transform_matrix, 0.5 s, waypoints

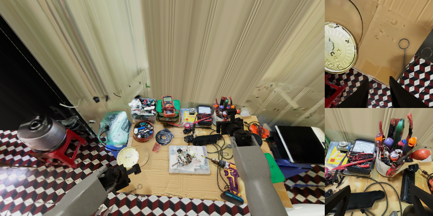R 606 -285 227, 80 -7 -60, 1 -99 13, 89. L 342 268 105, 20 -12 -97, -90 -40 -14, 30. Base. Camera 159 63 936, 62 1 -79, 0 -100 -2
right matrix: 0.599 0.011 0.801 0.606 0.107 -0.992 -0.066 -0.285 0.794 0.126 -0.595 0.227; gripper: 0.089
left matrix: 0.377 -0.904 0.199 0.342 -0.908 -0.404 -0.115 0.268 0.185 -0.137 -0.973 0.105; gripper: 0.030
base: 0.000 0.000 0.000

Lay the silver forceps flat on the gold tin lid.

right matrix: 0.599 0.011 0.801 0.606 0.107 -0.992 -0.066 -0.285 0.793 0.126 -0.596 0.227
left matrix: 0.187 -0.982 0.043 0.294 -0.979 -0.189 -0.070 0.260 0.077 -0.029 -0.997 0.079
